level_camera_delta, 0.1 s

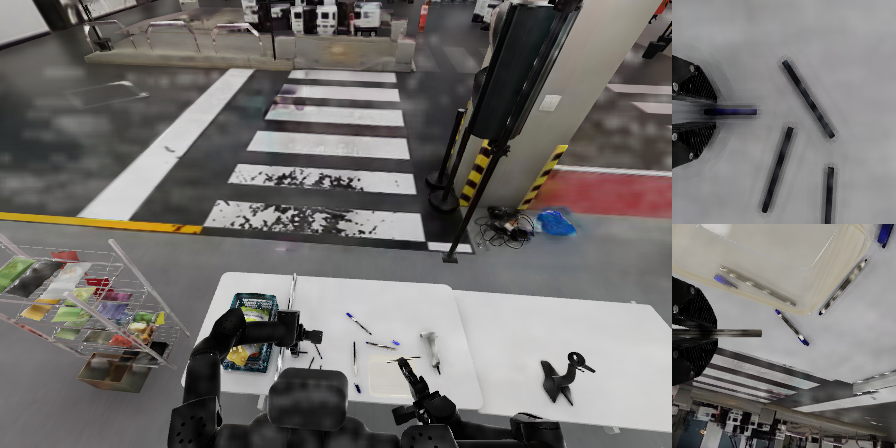R 270 1199 390, -26 46 85, -27 -88 40, 8. L -176 1361 494, 0 100 0, -8 0 -100, 18. Camera 1377, 0 72 70, 100 -1 0

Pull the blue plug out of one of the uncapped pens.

R500503496511478458492 L504474495500495500501
